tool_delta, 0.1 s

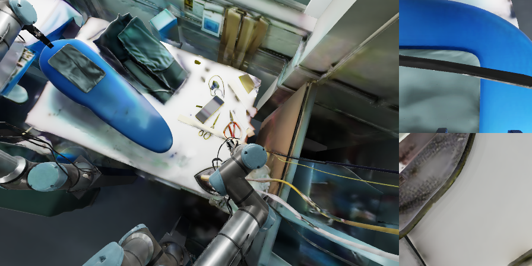R 157 855 112, -2 99 17, -56 -15 81, 44. L -746 765 640, 0 100 0, -78 0 62, 50. Camera 984, 0 97 24, 100 0 0

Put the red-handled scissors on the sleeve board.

R445552533493493451499 L500500500500500500501
